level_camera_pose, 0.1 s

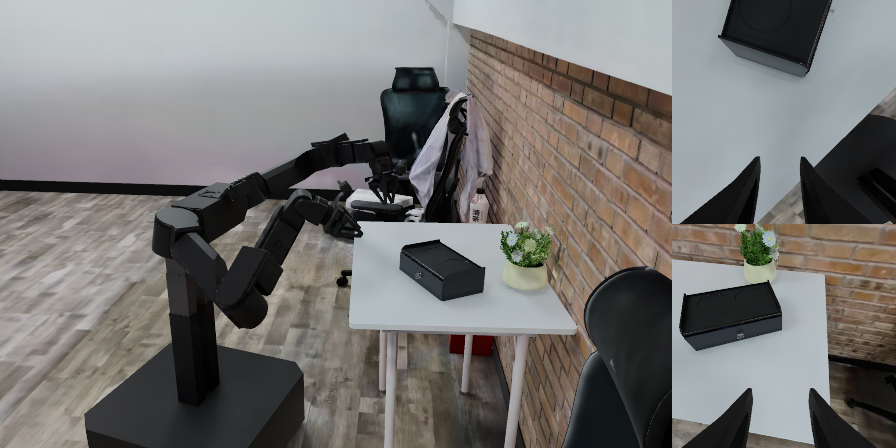R 57 563 1491, 87 49 9, 10 0 -99, 42. L 170 591 1844, 24 93 -28, -75 0 -66, 30. Base. Camera 790, 0 34 94, 100 0 0
R514641623587549509510500401042 L542648711524593472425500434030 B500500500

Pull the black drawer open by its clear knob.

R514641623587549509510500401041 L542648711524593472425500434031 B510500496
